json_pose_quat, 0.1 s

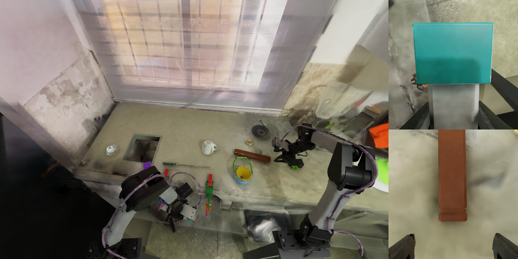R 385 -407 70, 17 48 -86, 94 -33 0, 60. L 159 121 -129, -13 -19 -97, -92 38 4, 30. Camera -79 64 875, 64 -3 -77, -4 -100 0
{"right": {"position": [0.385, -0.407, 0.070], "rotation": [0.153, -0.785, -0.560, -0.216], "gripper": 0.060}, "left": {"position": [0.159, 0.121, -0.129], "rotation": [0.106, 0.555, -0.824, 0.044], "gripper": 0.030}}

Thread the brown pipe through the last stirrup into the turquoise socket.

{"left": {"position": [0.164, 0.117, -0.118], "rotation": [0.109, 0.549, -0.827, 0.059], "gripper": 0.019}}
